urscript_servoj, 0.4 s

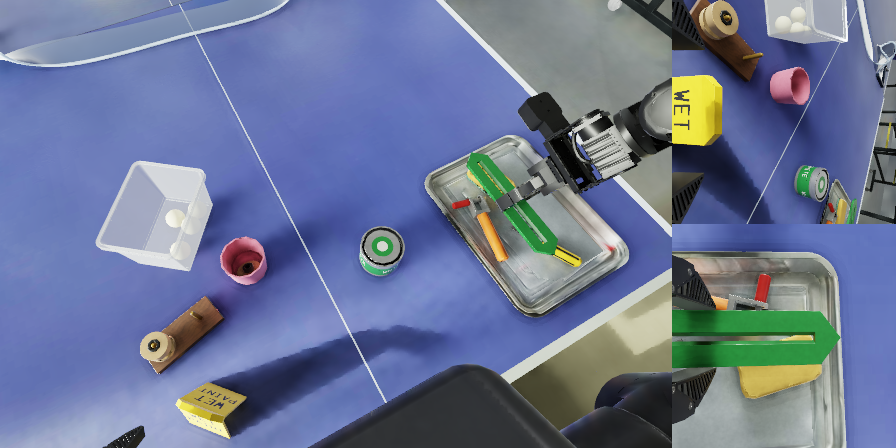R joints -98 -102 100 -109 -116 70 -27, 318 -499 78, 18 1 -98, 0 -100 -1, 56. L joints -19 126 -93 -146 41 -33 7, 209 223 137, 58 -59 -55, -71 -70 0, 105. Camera 145 5 756, 39 -20 -90, -45 -89 0
servoj([-1.7131, -1.7826, 1.7439, -1.9036, -2.0271, 1.2198, -0.4689]) # right
rq_move(123) # right
servoj([-0.3381, 2.1991, -1.6178, -2.5521, 0.7121, -0.5812, 0.1146]) # left
rq_move(8) # left

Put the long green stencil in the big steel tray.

servoj([-1.6772, -1.8128, 1.7737, -1.7261, -1.4711, 1.1915, 0.1049]) # right
rq_move(157) # right
rq_move(9) # left
